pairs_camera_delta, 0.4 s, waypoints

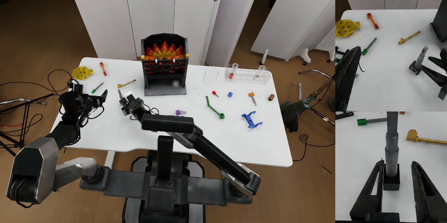R -219 -61 993, -61 -52 60, 77 -55 32, 32. L -314 -89 818, 8 -65 75, 100 9 -3, 94. Camera 902, 1 -50 -87

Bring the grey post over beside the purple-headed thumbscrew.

R: position x=-14 y=-4 z=+8 rotation rx=-0.6 ry=-0.4 rz=-0.7 grip=-1 | L: position x=+0 y=+0 z=+0 rotation rx=+0.0 ry=-0.1 rz=+0.0
